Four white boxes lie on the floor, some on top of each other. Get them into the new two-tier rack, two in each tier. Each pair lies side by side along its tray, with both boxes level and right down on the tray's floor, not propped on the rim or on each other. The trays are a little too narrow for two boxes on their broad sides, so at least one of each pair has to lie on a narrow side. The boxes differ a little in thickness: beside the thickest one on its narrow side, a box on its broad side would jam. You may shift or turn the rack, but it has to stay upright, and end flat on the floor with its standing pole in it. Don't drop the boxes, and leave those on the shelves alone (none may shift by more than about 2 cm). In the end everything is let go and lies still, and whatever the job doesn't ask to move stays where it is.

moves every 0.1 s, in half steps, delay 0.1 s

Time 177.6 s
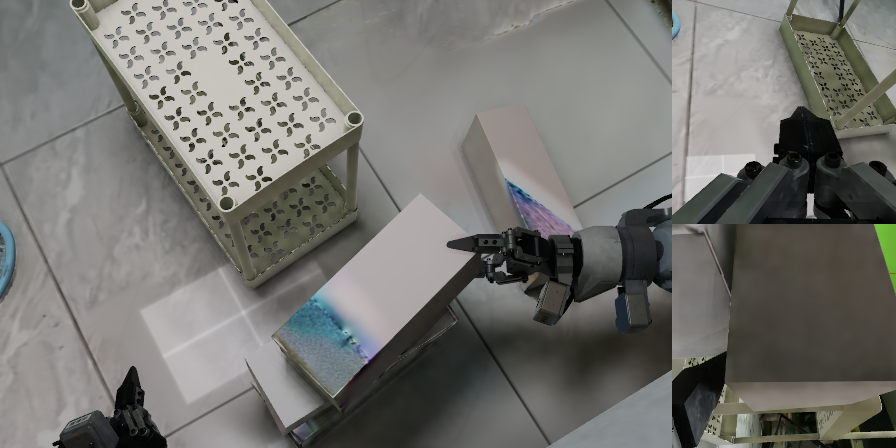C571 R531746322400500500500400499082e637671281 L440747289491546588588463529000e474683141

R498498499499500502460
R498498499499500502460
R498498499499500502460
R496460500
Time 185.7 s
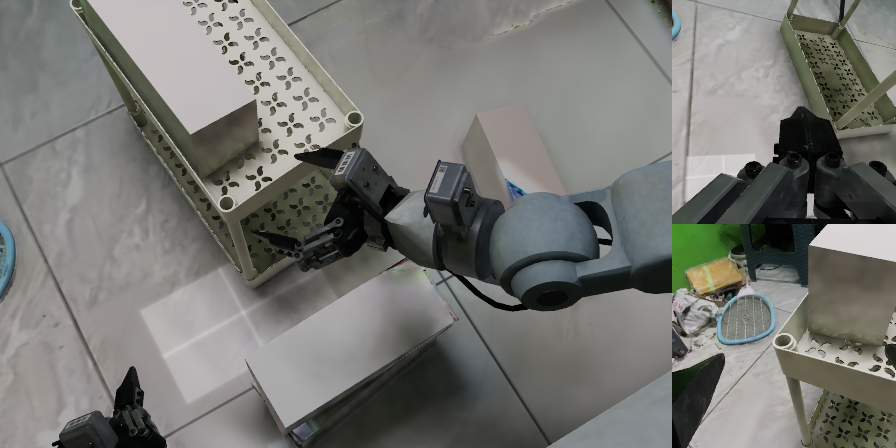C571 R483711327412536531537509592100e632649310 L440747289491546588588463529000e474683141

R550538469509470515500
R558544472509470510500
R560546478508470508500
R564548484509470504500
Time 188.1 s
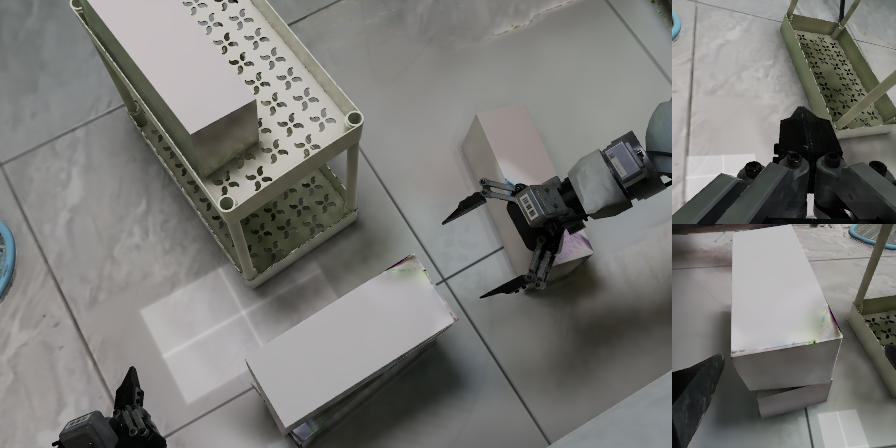C571 R537747320420550467458493591100e639642305 L440747289491546588588463529000e474683141

R512508507503498497500e503510493
R513510506502496496500e503510493
R510508507
R506506507
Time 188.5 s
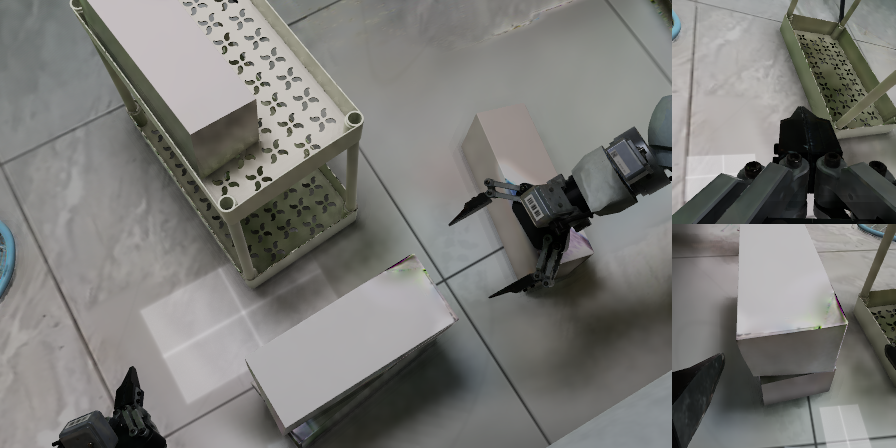C571 R539749320421552466456493590100e640643304 L440747289491546588588463529000e474683141

R503502503
hold
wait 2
R480512491503500499500
R461526479
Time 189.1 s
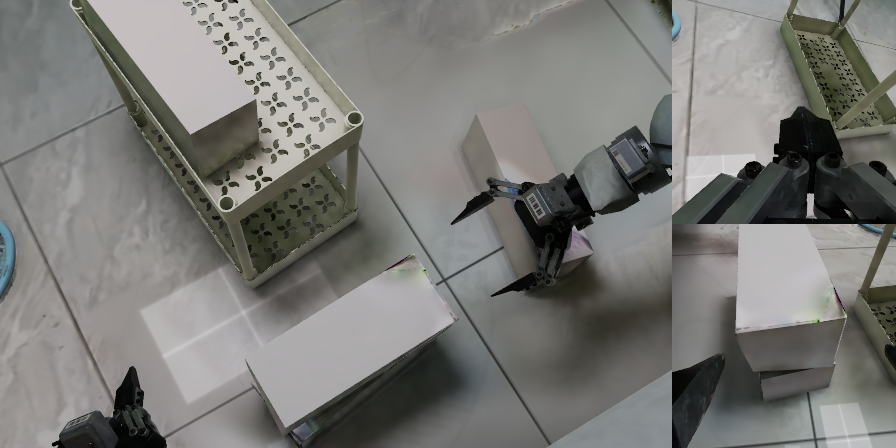C571 R539750321422553467457492590100e639644304 L440747289491546588588463529000e474683141

R450528465
R452530464
R468524473
R478518480
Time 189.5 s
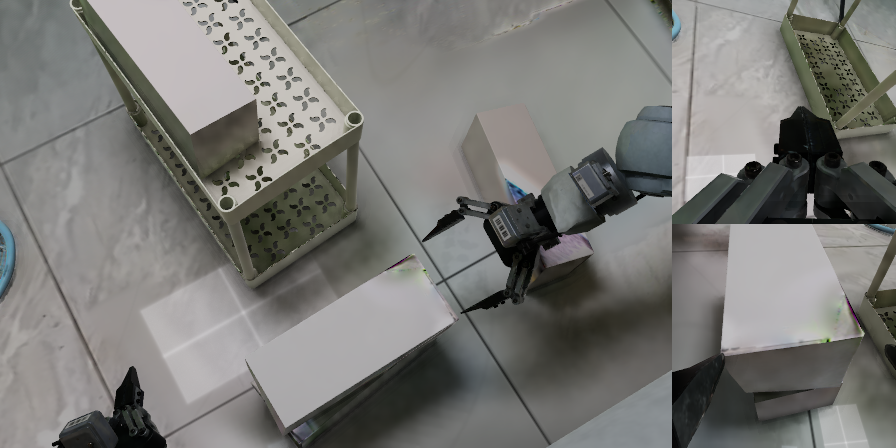C571 R529756315421552467456492590100e636649305 L440747289491546588588463529000e474683141

R489510495
R490506502e496516494
R495506507e499516493
R492504508
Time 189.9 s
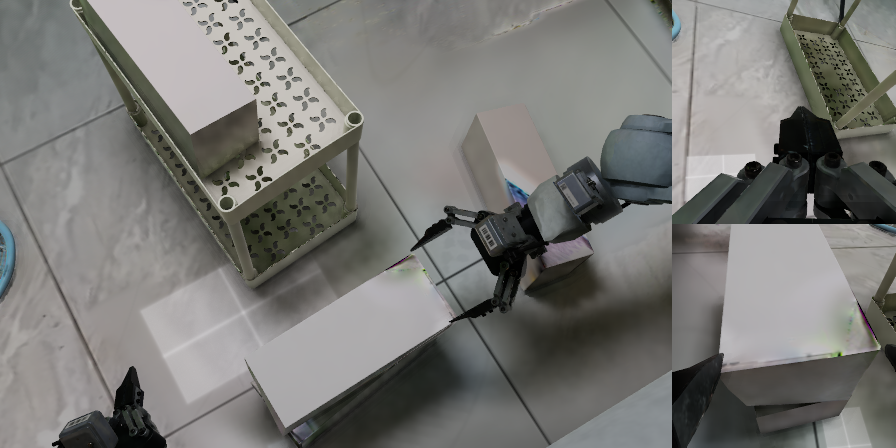C571 R527757315422552466456492589101e635652305 L440747289491546588588463529000e474683141

R488508502500498500500
R484510497
R479514493497494497500
R478516491495490496500
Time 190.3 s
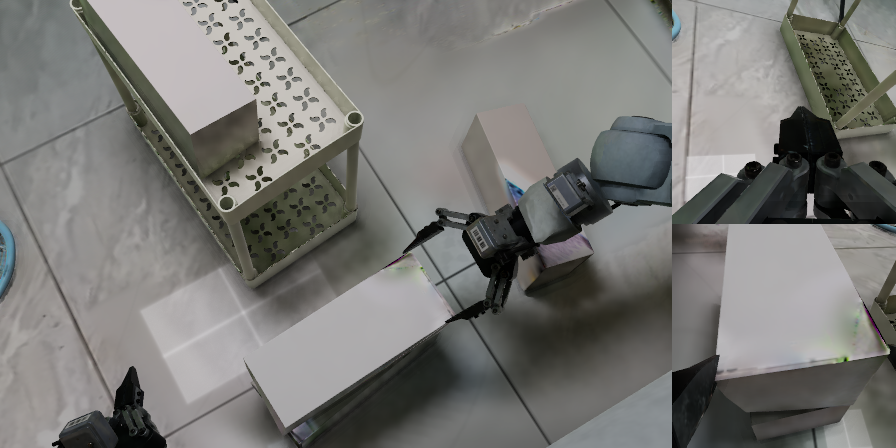C571 R524759314423552463454494588101e633655305 L440747289491546588588463529000e474683141

R485510496496494498500
R489510495499496497500
R492512492497494497500
R489510491496494498500
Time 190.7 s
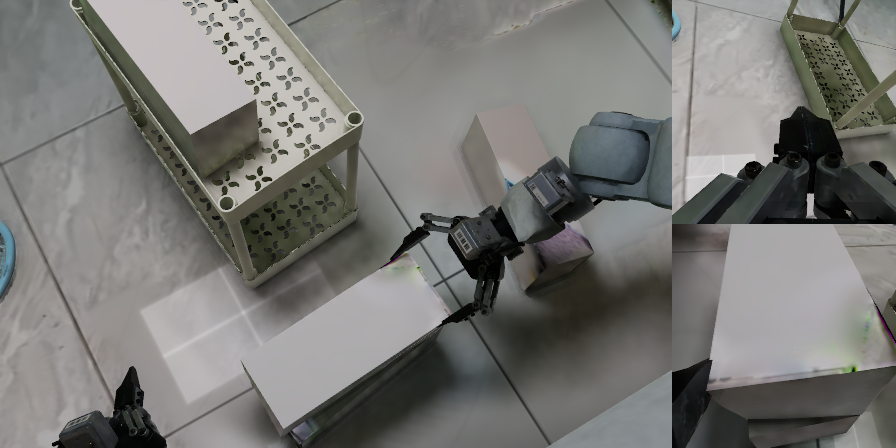C571 R521761312426552458449496586101e630659306 L440747289491546588588463529000e474683141

R493508495
R495508496499496497500
R492510492
R491510492499496497500
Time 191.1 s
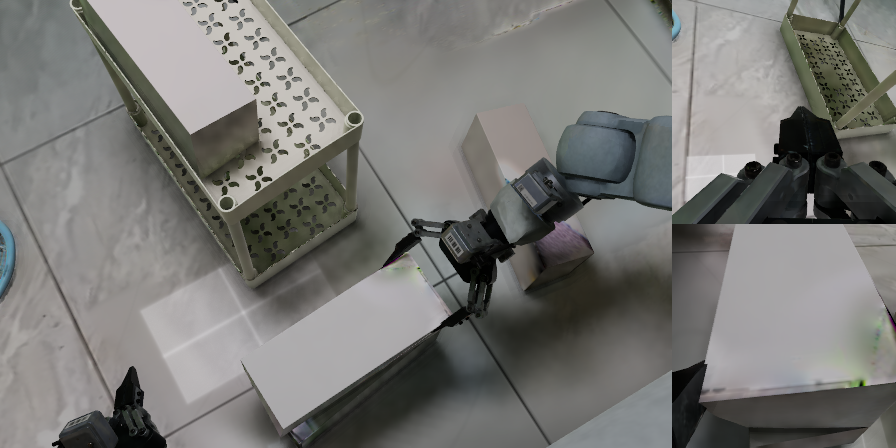C571 R519762311427552456447498585101e627661307 L440747289491546588588463529000e474683141

R494508493497496497500
R496506498e495512496
R500502500e499508493
hold
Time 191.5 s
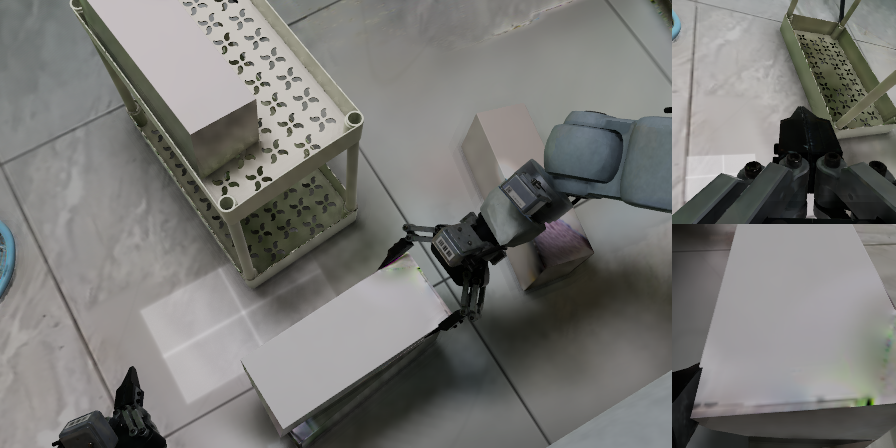C571 R518763310428553454446499584101e626663307 L440747289491546588588463529000e474683141

hold
hold
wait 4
R500500500500500500460
R500500500500500500460
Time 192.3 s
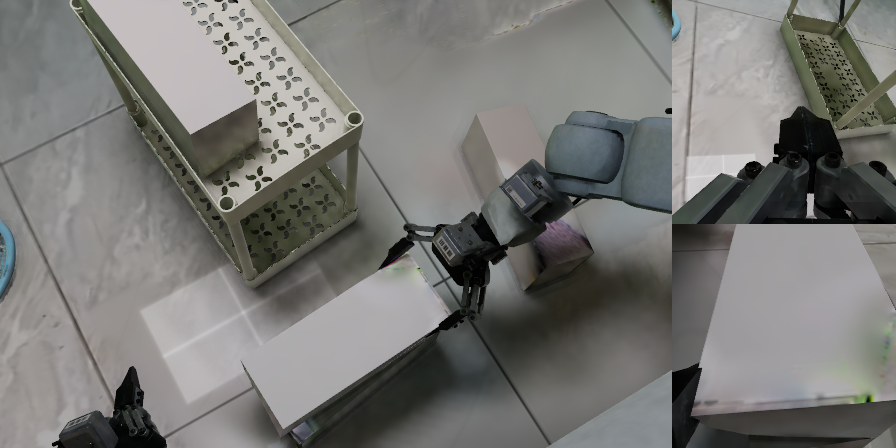C571 R519763310429553454446499584099e626663307 L440747289491546588588463529000e474683141

R500502500500500500460
R500502500500500500460
R500500500500500500460
R507464503499502502490
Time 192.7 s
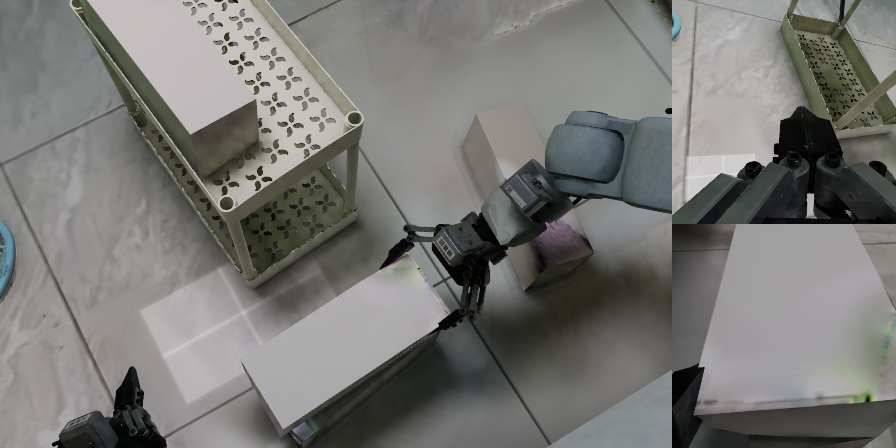C571 R519763310429553454446499584099e628661306 L440747289491546588588463529000e474683141

R515426506
R534434517499508506490
R545460522497512512490
R566484519494514508490
